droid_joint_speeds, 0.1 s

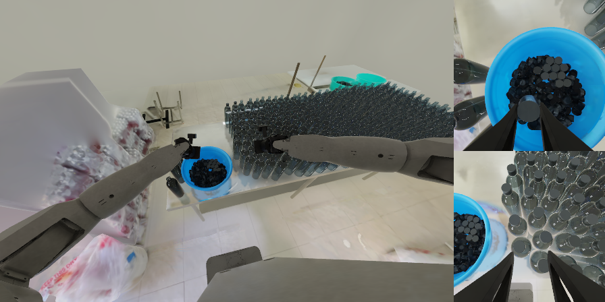R joints -70 -61 92 114 -114 -16 -56, 599 -221 317, 64 0 -77, 0 -100 0, 44. L joints 54 46 -72 -97 107 43 -50, 657 146 264, 46 -11 -88, -24 -97 -1, 27. Torso joints -37. Base. Head -11 50. Camera 168 46 857, 62 -12 -77, -20 -98 -1

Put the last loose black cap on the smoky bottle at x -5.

[0.00, 0.00, 0.00, 0.00, 0.00, 0.00, 0.00, 0.50, 0.12, 0.33, -0.20, -0.42, 0.20, -0.47, -0.11, 0.83, 0.000, 0.000, 0.000, 0.00, 0.00, 0.00]
